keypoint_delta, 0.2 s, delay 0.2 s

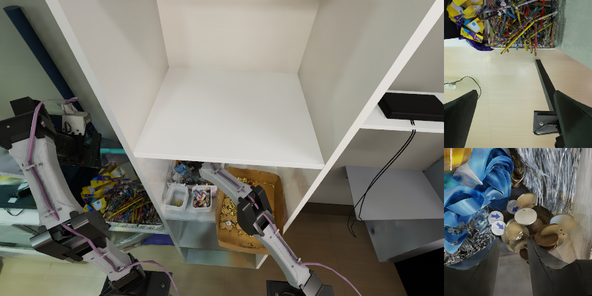R -69 808 517, 14 81 58, 97 0 -23, 31. L -423 548 395, 0 86 51, 100 3 -6, 87. Camera 899, 1 77 64, 100 -2 0

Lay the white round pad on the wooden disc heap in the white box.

R517434452504471531496474534 L500500500500500500500499500
